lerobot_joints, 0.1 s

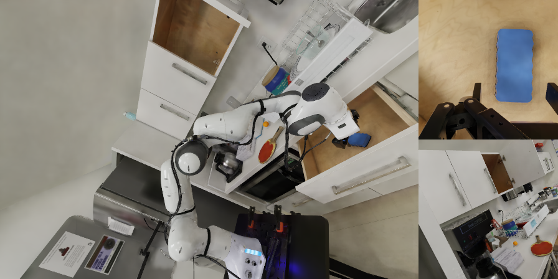R joints -38 55 -6 -91 38 134 46, 511 -392 -98, 18 34 -92, 88 -48 0, 77. Camera -12 -769 512, 50 85 -16, 31 -34 -89
{"j1.pos": -38.4, "j2.pos": 55.1, "j3.pos": -5.9, "j4.pos": -90.7, "j5.pos": 38.2, "j6.pos": 134.4, "j7.pos": 45.7, "grip.pos": 88}

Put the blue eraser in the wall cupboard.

{"j1.pos": -38.9, "j2.pos": 56.2, "j3.pos": -5.5, "j4.pos": -88.6, "j5.pos": 38.8, "j6.pos": 133.3, "j7.pos": 47.0, "grip.pos": 88}
